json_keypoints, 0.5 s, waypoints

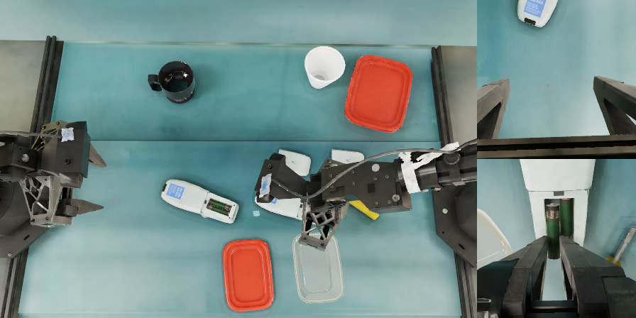R -8 -146 36, -2 -8 -100, 95 -32 1, 9. L 10 240 157, 2 -46 -89, -100 -4 0, 66. Camera -144 7 835, 29 1 -96, 2 -100 0
{"right": {"points": [-6.0, -136.4, 155.6, -22.2, -141.0, 35.9, 5.5, -150.2, 36.1]}, "left": {"points": [8.0, 296.1, 263.1, -33.1, 238.7, 157.0, 52.8, 242.3, 156.5]}}

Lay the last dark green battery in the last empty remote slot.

{"right": {"points": [-4.3, -129.4, 157.7, -16.0, -134.5, 38.0, 3.0, -140.7, 38.0]}, "left": {"points": [7.8, 296.5, 263.9, -33.4, 239.5, 157.5, 53.0, 243.1, 157.2]}}
